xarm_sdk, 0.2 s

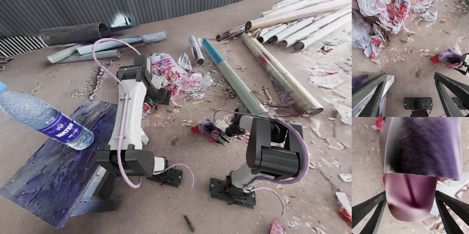R 284 -112 31, 16 39 -91, 92 -38 0, 90. L 275 220 304, 45 1 -89, 1 -100 -1, 90. Camera -93 -7 707, 56 24 -80, 24 -96 -12
right.set_servo_cartesian([284.0, -112.2, 31.3, 180.0, -24.7, 67.5])
right.set_gripper_position(850)
left.set_servo_cartesian([275.0, 219.5, 304.2, -179.2, -27.0, 0.0])
left.set_gripper_position(850)

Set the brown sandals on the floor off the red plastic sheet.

right.set_servo_cartesian([283.9, -112.1, 31.1, 180.1, -24.7, 67.4])
right.set_gripper_position(827)
